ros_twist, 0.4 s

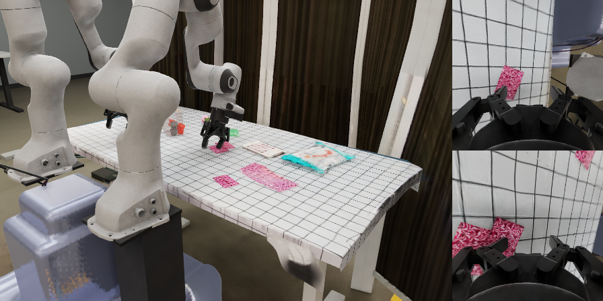R 444 -107 17, -41 -1 -91, -91 0 41, 85. L 264 237 73, -41 0 -91, -91 0 41, 85. Camera -533 -980 524, 72 59 -37, 63 -77 0

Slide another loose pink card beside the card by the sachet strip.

right_twist: {linear: {x: -0.140, y: -0.052, z: 0.000}, angular: {x: 0.00, y: 0.00, z: 0.00}}
right_gripper: {position: 0.085}
left_twist: {linear: {x: 0.031, y: -0.117, z: 0.009}, angular: {x: 0.00, y: 0.00, z: 0.00}}
left_gripper: {position: 0.085}
